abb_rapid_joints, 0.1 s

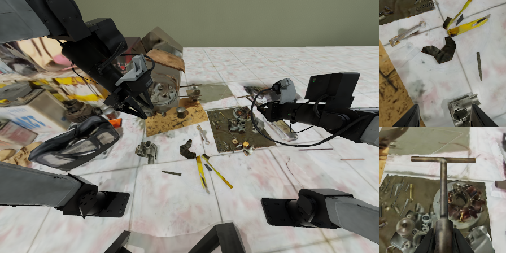R joints 3 63 34 -6 -13 -8, 339 -277 158, 79 26 -55, 30 -95 -1, 16. L joints -19 88 89 -85 34 79, 227 151 241, -11 -55 -83, -98 18 1, 43. Camera -13 4 464, 62 4 -78, 4 -100 -2
T_ROB_R: MoveAbsJ [2.8,63.4,34.4,-5.5,-12.8,-8.0], vmax, fine, tool0;
T_ROB_R: g_MoveTo 15.8;
T_ROB_L: MoveAbsJ [-19.3,87.5,88.7,-85.4,33.8,78.9], vmax, fine, tool0;
T_ROB_L: g_MoveTo 43.5;

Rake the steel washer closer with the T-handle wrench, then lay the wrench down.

T_ROB_R: MoveAbsJ [-3.3,64.9,35.8,-2.5,-12.7,-7.8], vmax, fine, tool0;
T_ROB_R: g_MoveTo 0.0;
T_ROB_L: MoveAbsJ [-19.2,87.5,88.7,-85.4,33.8,78.9], vmax, fine, tool0;
T_ROB_L: g_MoveTo 44.4;
